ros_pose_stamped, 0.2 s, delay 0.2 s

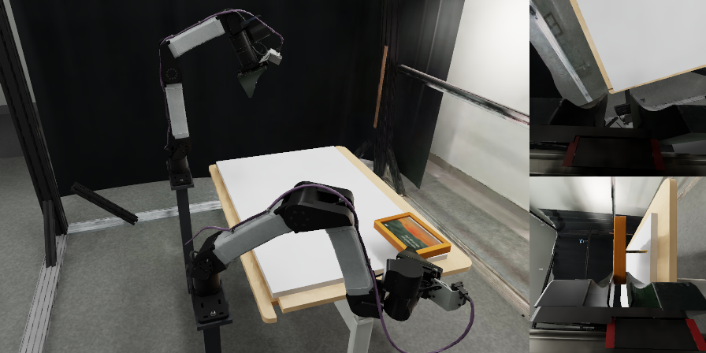R 492 -408 77, 80 59 0, 4 -6 -100, 21. L 278 295 297, 39 -14 -91, -36 -93 -1, 44. Camera -74 -1043 731, 25 83 -49, 96 -29 0
right_pose: {position: {x: 0.4915, y: -0.4078, z: 0.0775}, orientation: {x: -0.644, y: 0.296, z: -0.341, w: 0.618}}
right_gripper: {position: 0.0212}
left_pose: {position: {x: 0.2776, y: 0.2945, z: 0.2969}, orientation: {x: 0.961, y: -0.178, z: 0.208, w: 0.035}}
left_gripper: {position: 0.0444}

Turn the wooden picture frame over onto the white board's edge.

right_pose: {position: {x: 0.4950, y: -0.4168, z: 0.0461}, orientation: {x: -0.630, y: 0.326, z: -0.321, w: 0.627}}
right_gripper: {position: 0.0000}
left_pose: {position: {x: 0.2776, y: 0.2945, z: 0.2969}, orientation: {x: 0.961, y: -0.178, z: 0.209, w: 0.035}}
